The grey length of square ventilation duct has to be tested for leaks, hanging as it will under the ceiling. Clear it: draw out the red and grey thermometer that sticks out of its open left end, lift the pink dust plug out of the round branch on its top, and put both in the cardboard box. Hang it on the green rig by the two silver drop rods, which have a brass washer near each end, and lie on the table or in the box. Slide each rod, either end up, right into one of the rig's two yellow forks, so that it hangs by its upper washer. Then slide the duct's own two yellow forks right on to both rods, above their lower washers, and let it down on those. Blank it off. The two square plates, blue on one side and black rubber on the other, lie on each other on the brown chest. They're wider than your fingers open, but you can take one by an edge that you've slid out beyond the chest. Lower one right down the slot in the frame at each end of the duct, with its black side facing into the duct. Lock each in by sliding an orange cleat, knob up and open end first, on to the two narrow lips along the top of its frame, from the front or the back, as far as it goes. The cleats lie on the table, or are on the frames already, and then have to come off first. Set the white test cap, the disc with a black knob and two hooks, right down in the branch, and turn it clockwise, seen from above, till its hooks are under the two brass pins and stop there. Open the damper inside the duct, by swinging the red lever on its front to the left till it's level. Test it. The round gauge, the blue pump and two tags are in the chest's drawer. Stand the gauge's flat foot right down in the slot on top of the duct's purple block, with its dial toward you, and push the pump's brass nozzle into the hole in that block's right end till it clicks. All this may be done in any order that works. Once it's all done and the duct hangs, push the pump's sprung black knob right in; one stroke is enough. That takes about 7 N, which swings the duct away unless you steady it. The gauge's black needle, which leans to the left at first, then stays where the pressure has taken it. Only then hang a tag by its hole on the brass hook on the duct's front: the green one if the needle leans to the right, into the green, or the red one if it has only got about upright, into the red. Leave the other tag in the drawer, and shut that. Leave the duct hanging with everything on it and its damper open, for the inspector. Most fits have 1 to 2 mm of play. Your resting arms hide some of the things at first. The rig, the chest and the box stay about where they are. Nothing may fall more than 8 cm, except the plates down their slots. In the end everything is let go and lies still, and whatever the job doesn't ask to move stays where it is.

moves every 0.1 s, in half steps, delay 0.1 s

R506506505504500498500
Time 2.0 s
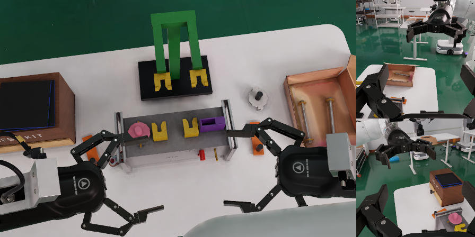C570 R512629277401510510510503599104e622625219 L495629277597510522522501403103e394627204

R511512507509502495500
R524528518517502487460
R538542526526504482460
R553554537534504477460e519472494
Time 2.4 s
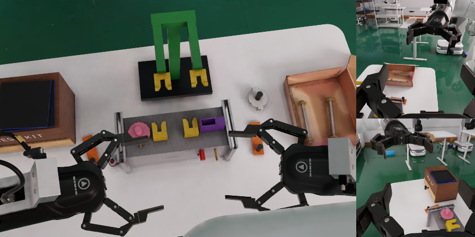C570 R515634279402515512511492599086e623624219 L495629277597510522522501403103e394627204

R561564540541504472460e521468492
R568566548541504468461
R568566548541502468473
R566566546539500465488
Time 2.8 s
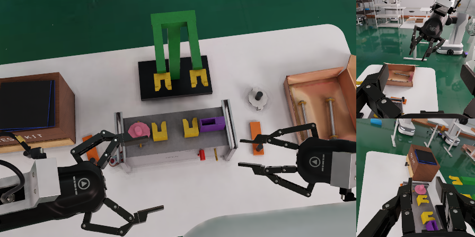C570 R527647288407530520507461592032e626619218 L495629277597510522522501403103e394627204

R564566542539498465500e515476493
R566564544539494463500e512474497
R568566544536494461500
R568562550536494461500
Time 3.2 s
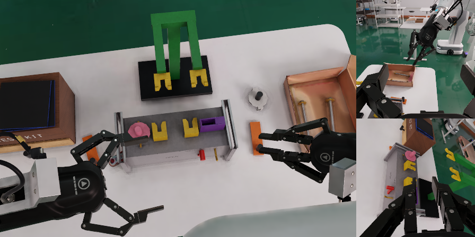C570 R541662296416546528490436576025e628616217 L495629277597510522522501403103e394627204

R564564544534490461500
R564566542532488459500
R562564544532486459500
R560564544530484459500
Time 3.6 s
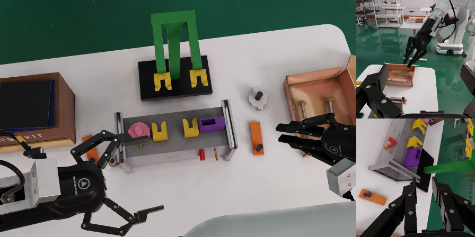C570 R555676306430562535463426556025e628615218 L495629277597510522522501403103e394627204

R558566543526482458500
R556564545524480458500
R556562547524480458500
R556562547522480458500
